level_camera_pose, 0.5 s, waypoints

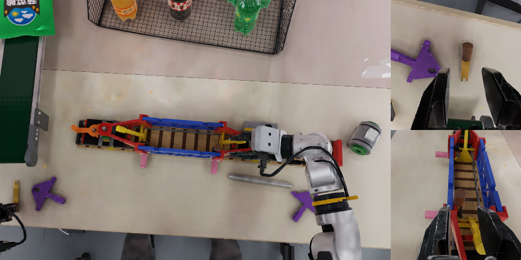R 84 739 163, -87 48 10, 9 -6 99, 25. L -423 790 28, -1 99 15, -99 1 -14, 30. Camera 850, 0 97 26, 100 0 0
R521685291413548510509494599025 L394698257499599515401501486030

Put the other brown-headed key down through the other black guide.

R521685291413548510509494599026 L393708257497599515401499486030
